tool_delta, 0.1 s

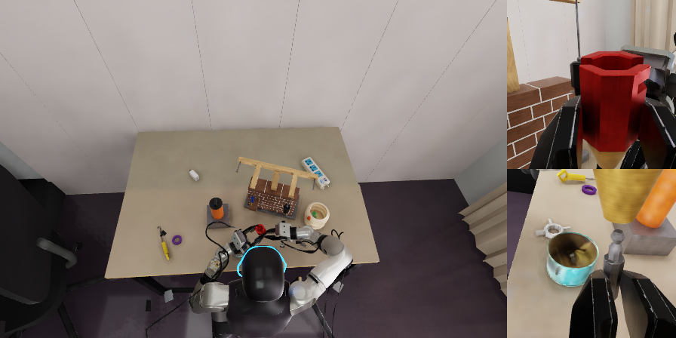R 78 1057 384, -93 36 7, 1 -16 99, 12. L 56 976 372, 84 -25 48, 51 4 -86, 34. Camera 1189, 2 83 56, 100 -3 0

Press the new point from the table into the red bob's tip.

R501500500500500500488 L500500500500500500466
